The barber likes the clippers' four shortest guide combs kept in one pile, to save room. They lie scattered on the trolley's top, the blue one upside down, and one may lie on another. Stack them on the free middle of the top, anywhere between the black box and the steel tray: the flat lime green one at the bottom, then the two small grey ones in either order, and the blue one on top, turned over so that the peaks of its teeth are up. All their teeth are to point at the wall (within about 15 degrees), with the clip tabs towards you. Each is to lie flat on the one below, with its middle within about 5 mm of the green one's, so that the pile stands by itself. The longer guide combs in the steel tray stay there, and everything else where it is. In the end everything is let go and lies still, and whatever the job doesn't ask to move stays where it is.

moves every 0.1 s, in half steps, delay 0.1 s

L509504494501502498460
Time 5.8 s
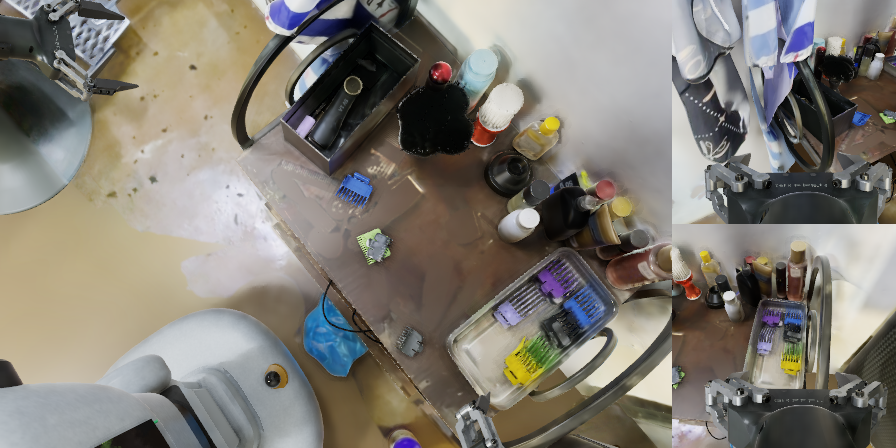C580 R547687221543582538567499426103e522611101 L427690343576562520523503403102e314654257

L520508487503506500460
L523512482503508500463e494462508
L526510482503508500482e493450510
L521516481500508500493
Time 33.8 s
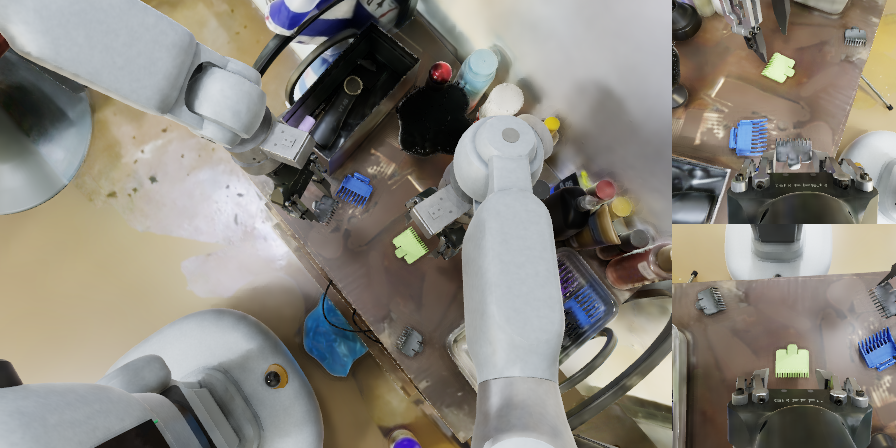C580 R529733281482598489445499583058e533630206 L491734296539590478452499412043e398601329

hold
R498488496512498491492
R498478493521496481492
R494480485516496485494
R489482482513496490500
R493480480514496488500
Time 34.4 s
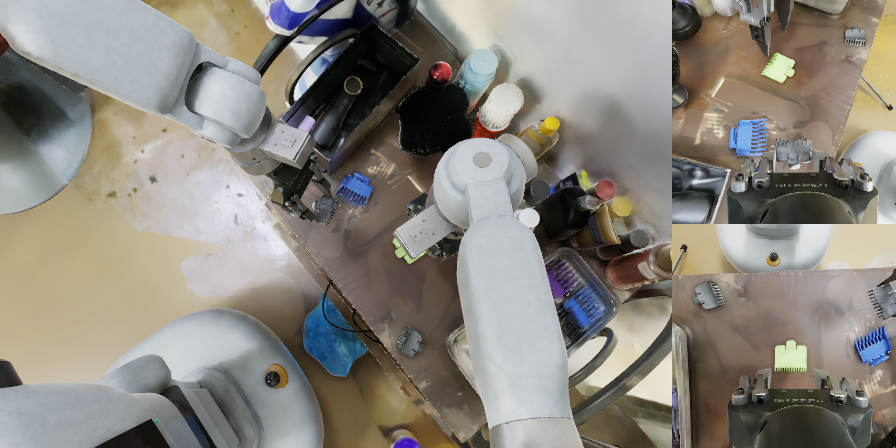C580 R529729281492600501443495582051e537624199 L491734296539590478452499412043e398601329

R494474478516494485500
R492482484513496490500e517494457
R489484482509494492500e517502460 L504500498500492503490
R490484480510494490500 L509498494502484504490
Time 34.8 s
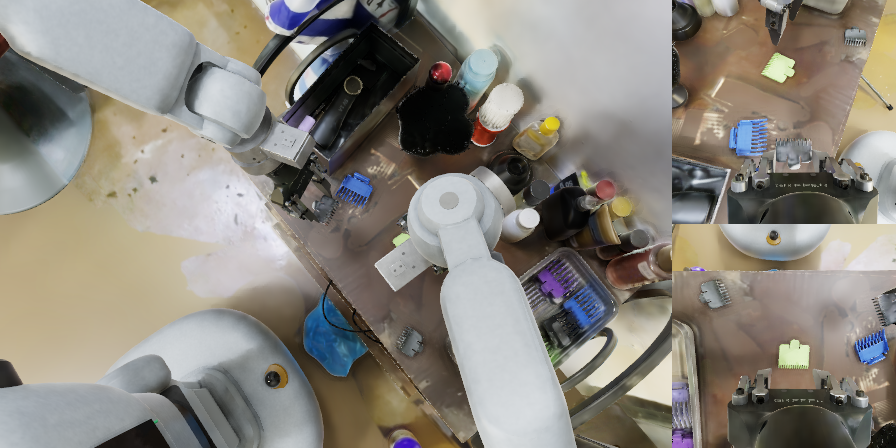C580 R529725278501599511441492580051e541620190 L491734296538590479454499411043e399601329

R488482476513494490500 L512496491503482502490
R489478477514494488500 L510498490500484503490
R492486484508496493500 L505500494500492503490
R491492481505494494500 L506500495502492501490e522486494
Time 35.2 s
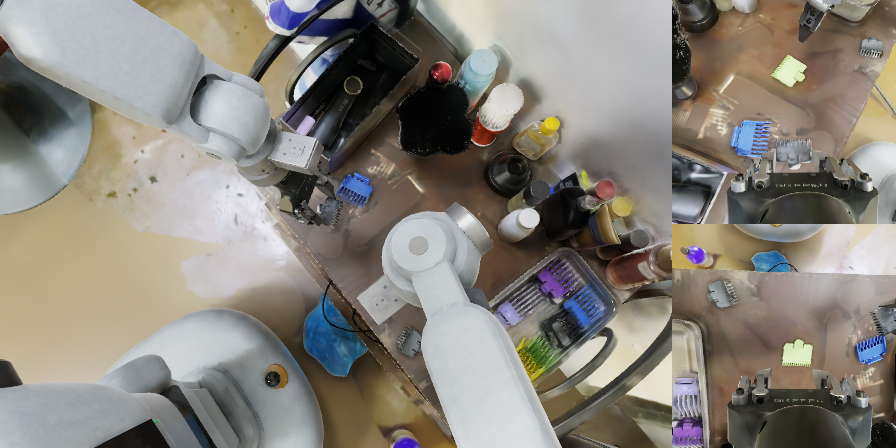C580 R528722275508598519437490577051e543618182 L493733295539591484464499407043e401600328

R498492476506492492500 L510500493502488501490e526486492
R495492469504490491500 L513500490502488501490
R495492469504490491500 L514500491502486501490
R494490468506490492500 L513500490502486501490
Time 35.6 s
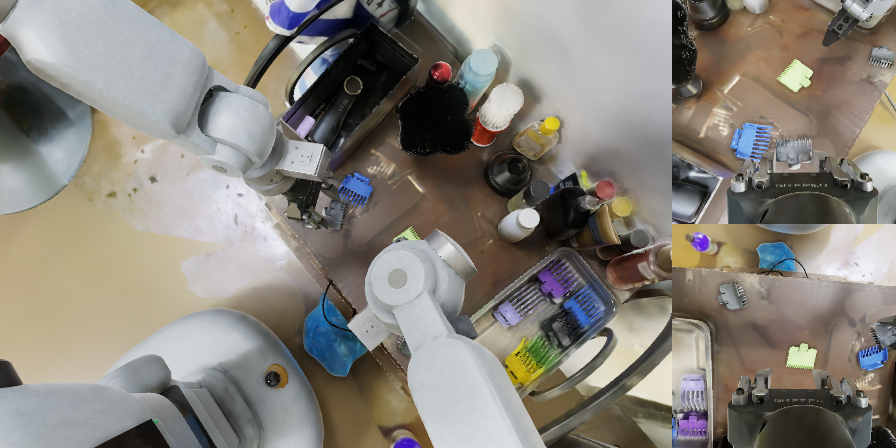C580 R527720270513596523432491573051e544616177 L495733294539591489473500404043e405599327

R496492475505494494500 L509500492502492501490
R497498488498480493500 L514500488502488501490e529492491
R498500496493462490500 L521500485502480501490e539494491
R501500498494458488500 L524500481502480501490
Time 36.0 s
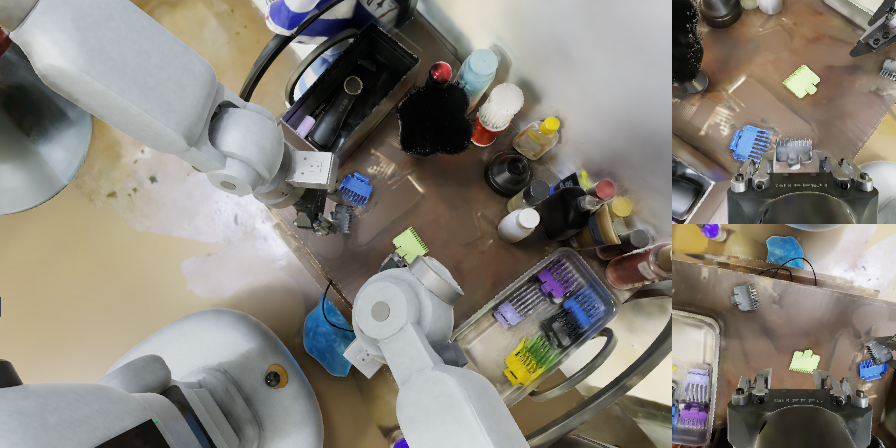C580 R526719267515596526423495563051e544614173 L498733293539592494484501401043e410598327

R501500498496470492500 L517502487500486500490
R500500497492464491500 L520500487501486498490
R501498498491450486500 L522502487503482500490
R502498501491448486500e484460511 L525500479501482498490
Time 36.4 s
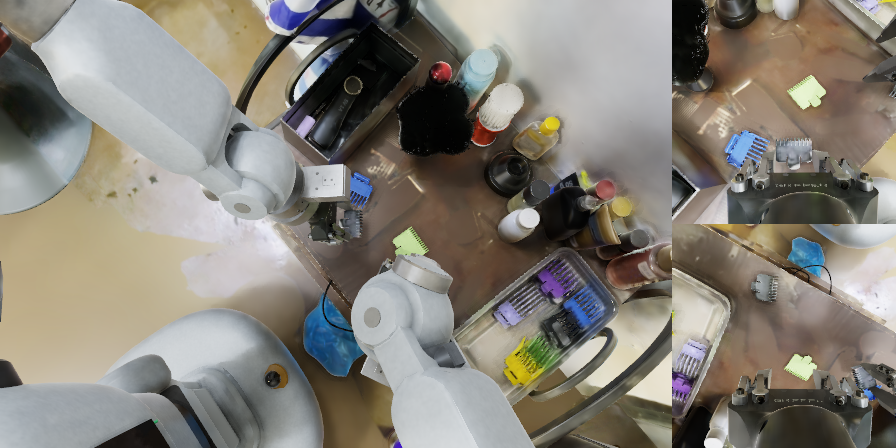C580 R526718268515596525408504538051e543612174 L502734290539592500497502400043e417599326

R500502497493460490500e480454513 L520500487501484498490
R505498496492458487500 L520502487501484498490
R504500495491450486500 L524502485501482498490
R498502496490446487500e476452515 L526502482501480498490
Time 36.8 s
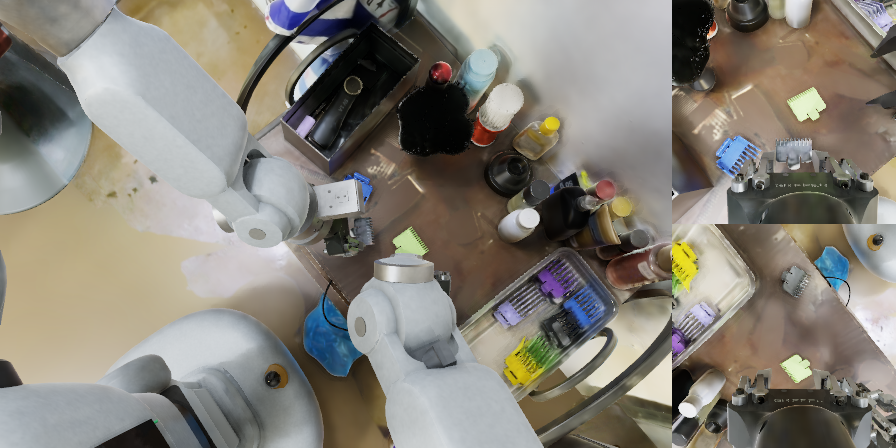C580 R526718269515596525401515503051e541605176 L506734287540592506510503401043e424600324

R497502498492458491500e468438523 L521500488502484497490
R506496495492464487500 L521502488502484497490
R504498498494462488500 L522504487502480497490
R500502497493458490500e466450522 L527502483501480496490
